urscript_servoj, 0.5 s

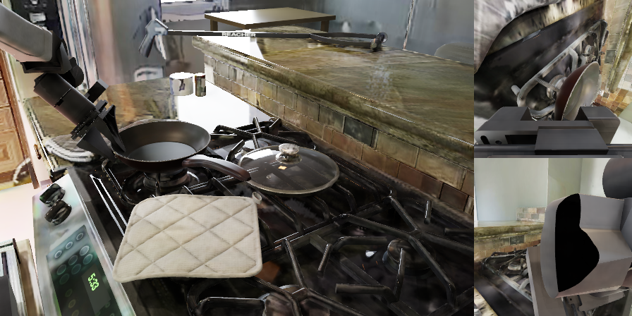R joints 58 121 92 -60 44 -6, 296 241 81, 60 -35 -72, 64 -32 70, 28. Camera 136 -523 445, 45 77 -45, 86 -50 0
servoj([1.0070, 2.1054, 1.6126, -1.0435, 0.7679, -0.1005])
rq_move(158)

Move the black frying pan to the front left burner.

servoj([1.0204, 2.0962, 1.6425, -1.0879, 0.7752, -0.0823])
rq_move(133)
